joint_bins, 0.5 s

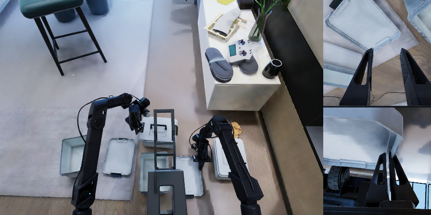R joints 15 113 -93 33 -3 9, 207 -226 31, -61 8 -79, -3 -100 -8, 4. L joints -53 96 -117 67 49 10, 367 162 271, -17 10 -98, -73 -68 6, 30. Camera -119 7 1291, 53 0 -85, -3 -100 -2

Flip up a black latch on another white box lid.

128 128 127 128 128 128 67 128 128 128 128 128 128 86
